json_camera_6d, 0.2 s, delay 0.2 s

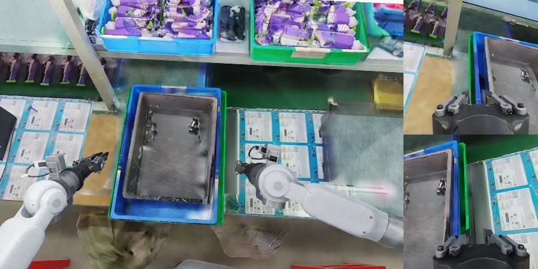R 127 99 1097, -19 -8 98, 96 19 21, 23. L -326 64 1094, 23 -34 91, 96 -6 -27, 23. Camera 1227, 0 -41 -91
{"right": {"position": [0.127, 0.099, 1.097], "rotation": [0.200, -0.979, -0.037, 0.960, 0.188, 0.206], "gripper": 0.023}, "left": {"position": [-0.326, 0.064, 1.094], "rotation": [-0.151, -0.939, -0.311, 0.960, -0.064, -0.271], "gripper": 0.023}}

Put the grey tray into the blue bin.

{"done": true}
